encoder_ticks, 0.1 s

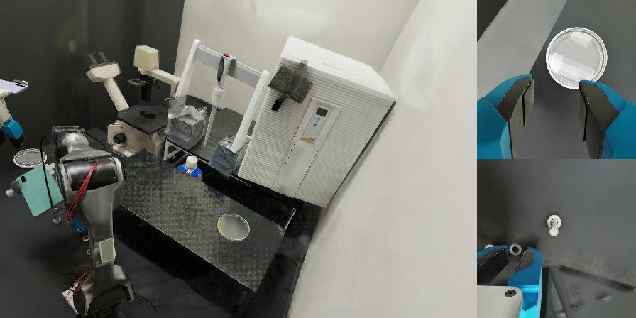R joints 61 94 -69 4 67 37, 174 -9 30, 2 2 -100, 41 91 3, 24. L joints 22 67 -64 3 69 132, 250 382 97, 27 13 -95, 39 -92 -1, 44. Camera -242 -525 782, 82 19 -54, 38 -88 27
2743,3116,1259,2096,2806,2465,24,2304,2812,1324,2085,2835,3555,44

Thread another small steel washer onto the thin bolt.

2741,3123,1261,2097,2815,2459,25,2304,2812,1324,2085,2835,3555,44
